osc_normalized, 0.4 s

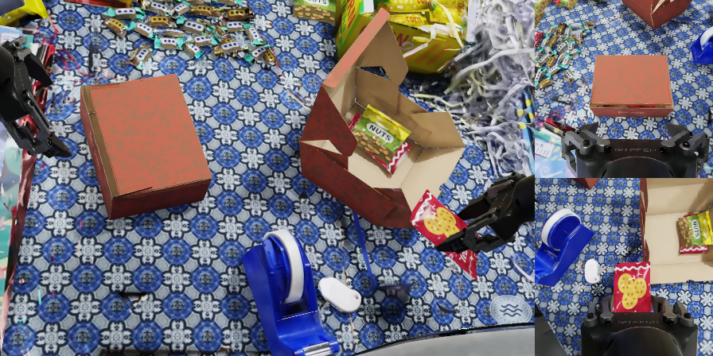R 309 -253 138, 13 22 -97, 72 -69 -6, 56. L 467 220 132, 11 -51 -85, -98 -21 0, 101. Camera 7 217 855, 45 -28 -85, -13 -96 25

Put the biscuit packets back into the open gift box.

[0.618, 0.000, -0.024, 0.063, 0.077, 0.063, -0.03, 0.000, 0.000, 0.000, 0.000, 0.000, 0.000, -1.00]
